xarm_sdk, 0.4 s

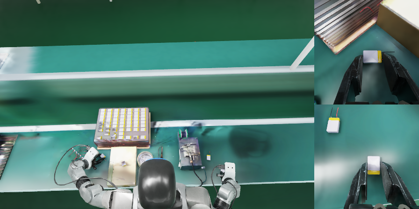R 162 -348 12, 64 -9 -77, -15 -99 0, 19. L 269 326 11, 55 -53 -65, -69 -72 0, 28. Camera -99 0 1066, 56 0 -83, -2 -100 -2
right.set_servo_cartesian([161.9, -348.2, 11.6, -179.9, -40.0, -8.6])
right.set_gripper_position(197)
left.set_servo_cartesian([268.8, 326.1, 11.1, 179.9, -49.5, -43.7])
left.set_gripper_position(291)

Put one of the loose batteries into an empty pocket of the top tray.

right.set_servo_cartesian([164.7, -350.3, 36.8, -179.3, -41.3, 4.2])
right.set_gripper_position(62)
left.set_servo_cartesian([277.7, 321.9, 90.4, 186.7, -54.8, -45.4])
left.set_gripper_position(179)
